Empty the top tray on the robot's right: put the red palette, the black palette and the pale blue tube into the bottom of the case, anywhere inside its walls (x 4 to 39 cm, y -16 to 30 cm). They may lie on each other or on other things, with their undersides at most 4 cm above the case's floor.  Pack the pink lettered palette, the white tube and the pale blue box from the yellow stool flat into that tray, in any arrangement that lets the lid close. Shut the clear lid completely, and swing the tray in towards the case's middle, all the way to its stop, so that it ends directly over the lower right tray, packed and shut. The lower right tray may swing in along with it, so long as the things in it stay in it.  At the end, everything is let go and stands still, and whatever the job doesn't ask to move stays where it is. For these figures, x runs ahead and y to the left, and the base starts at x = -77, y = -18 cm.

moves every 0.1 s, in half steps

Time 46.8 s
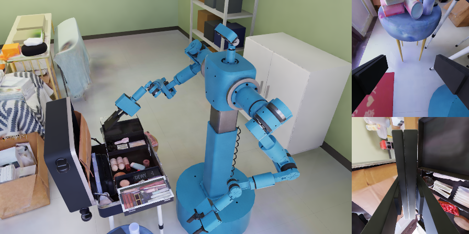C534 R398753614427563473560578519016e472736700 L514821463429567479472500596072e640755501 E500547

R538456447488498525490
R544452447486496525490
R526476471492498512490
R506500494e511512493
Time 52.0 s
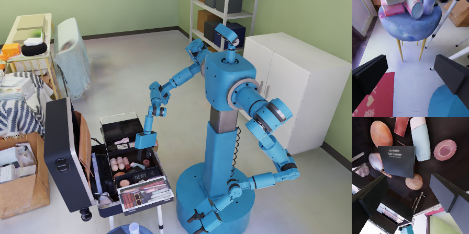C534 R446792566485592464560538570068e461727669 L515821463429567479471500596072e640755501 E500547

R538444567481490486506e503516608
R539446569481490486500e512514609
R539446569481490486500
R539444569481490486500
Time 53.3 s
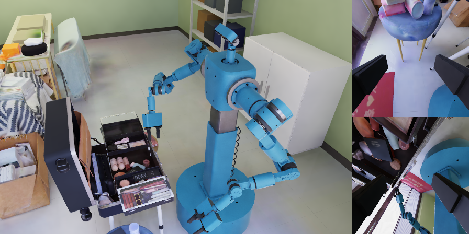C534 R462783599510585448562536570071e469728711 L515821463429567478471500596072e640755502 E500547

R559608689518508470500e587502639
R567590683517508472500e585488628
R547552620511506485500e558484582
R521522551506504494500e524490535
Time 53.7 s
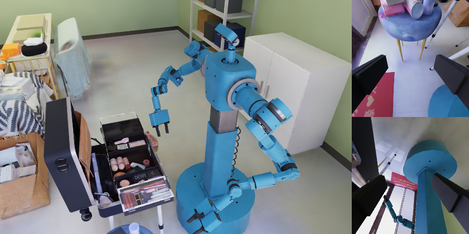C534 R474799631521587456570518569071e484727734 L514821463429567479472500596072e640755501 E500547

R505504510
hold
hold
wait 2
R489516507502504501500e499498502
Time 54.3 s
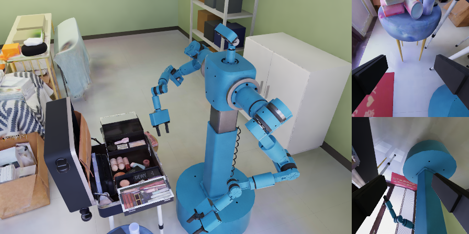C534 R474799631521587456570518569071e484727735 L514821463429567479472500596072e640755501 E500547

R463556532510512503500e500492506
R434604569517522505500e498486512
R413636611524528510500e499480516
R404648652529530513500e500478519
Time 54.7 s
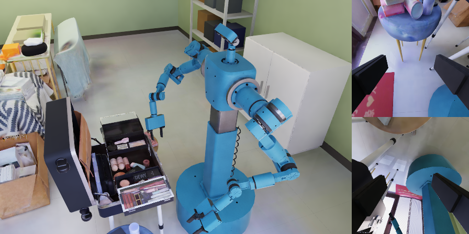C534 R459822648509593465580514558071e484724737 L514821463429567479472500596072e640755501 E500547

R408640679530526518500e500478521
R421616683530520518500e500480519
R439582659525512514500e502484513
R464544600514506509500e501490509
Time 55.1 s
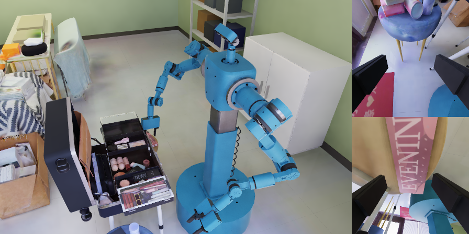C534 R443844682494598483586514549071e484721740 L514821463429567479472500596072e640755501 E500547

R487516540505502504500e501496504
R498502508
hold
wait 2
R509508499
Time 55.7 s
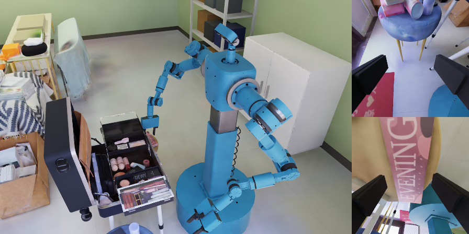C534 R442845685493599485586514549071e484720740 L514821463429567479472500596072e640755501 E500547

R513518498502502501500
R513516498
R500516494
R487520494
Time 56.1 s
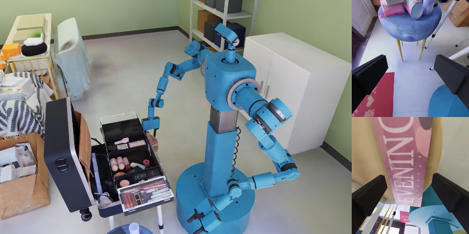C534 R443848685492599486586514549071e484722738 L514821463429567479472500596072e640755501 E500547

R485520489
R490512491
R499516497509500486500
R505524504517500472500
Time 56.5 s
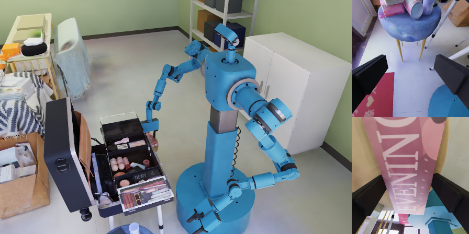C534 R442853684500600490587505549071e480724733 L514821463429567479472500596072e640755501 E500547

R498516493509500484500
R497508491
R503504499500500500482
R502502501500500500482
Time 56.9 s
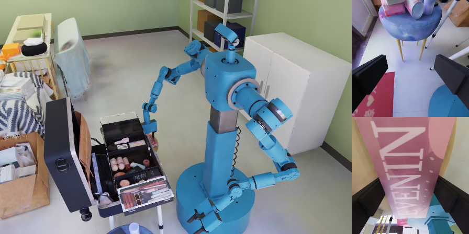C534 R441854683504600492587500549065e476725727 L515821463429567478471500596072e640755502 E500547

R500500500500500500490
R499500502500500500490
R500500500500500500489
R497492501
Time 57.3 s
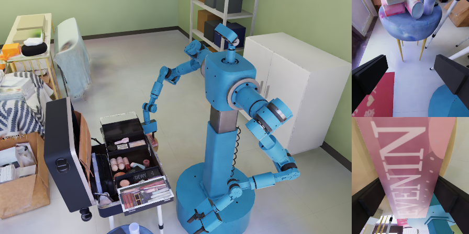C534 R441854683504600492587500549065e476725728 L515821463429567478471500596072e640755501 E500547

R495482503
R505448497498504499490
R514420494499506497490
R535420488499512497490
